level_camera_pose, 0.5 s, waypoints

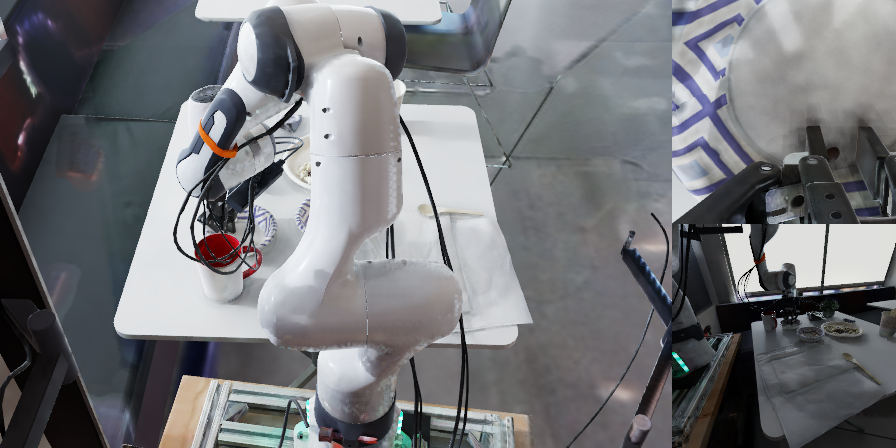R -214 1048 1046, -1 100 0, -52 0 -85, 23. Camera 1063, 1 70 71, 100 -1 0
R446762511499600500448500415023

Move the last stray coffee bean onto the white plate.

R447762512500600500448500415000
